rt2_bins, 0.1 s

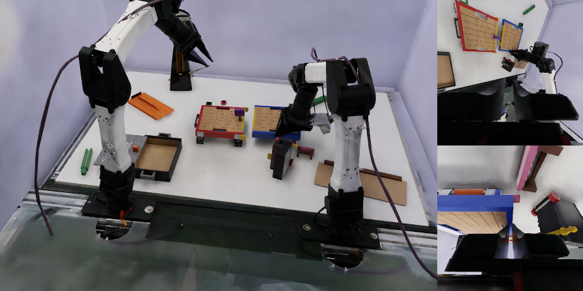R 346 -133 63, 2 17 -99, -100 -2 -2, 6. L 325 107 325, 41 -54 -73, 23 -72 66, 18. Camera -714 -79 863, 77 11 -63, 14 -99 0

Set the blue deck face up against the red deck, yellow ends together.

0 128 128 128 128 128 128 255 128 128 128 128 128 128 206
